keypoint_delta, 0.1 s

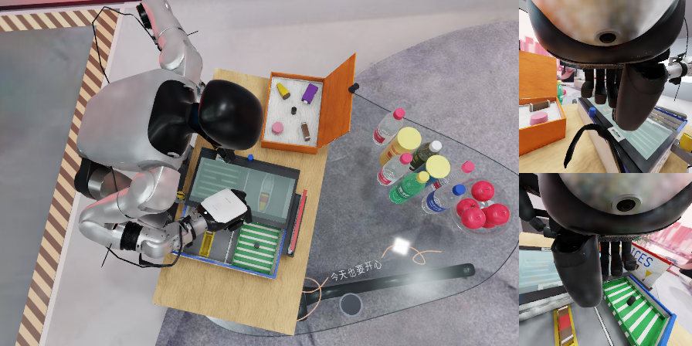R -61 1206 215, 17 98 -7, 68 -6 73, 33, tips 6 90 208, -10 171 200, -14 78 131, -32 79 122, -52 87 115. L -86 1170 372, -20 79 -58, -58 38 72, 3, tips -59 -115 196, -68 -152 184, -50 -79 119, -66 -79 108, -83 -83 96. Camera 1457, 0 96 27, 100 0 0

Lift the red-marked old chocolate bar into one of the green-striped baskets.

R494491501502501498512496510t500501500i500499500l500500500 L500500500503498497497501503i500500500
